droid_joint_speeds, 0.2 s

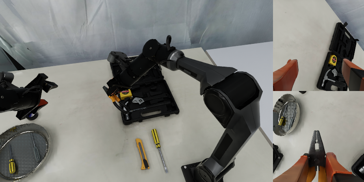R joints 20 101 -77 45 61 -28, 315 -21 207, 1 66 -75, 52 -64 -56, 24. L joints -7 73 -51 -26 32 -30, 326 195 240, 64 -38 -67, 34 -65 68, 68. Camera -92 -15 717, 60 -15 -78, -21 -98 2

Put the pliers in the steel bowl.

[0.08, -0.17, 0.17, 0.20, -0.05, 0.39, 1.00, -0.13, -0.28, 0.13, -0.39, 0.04, -0.13, 0.32]
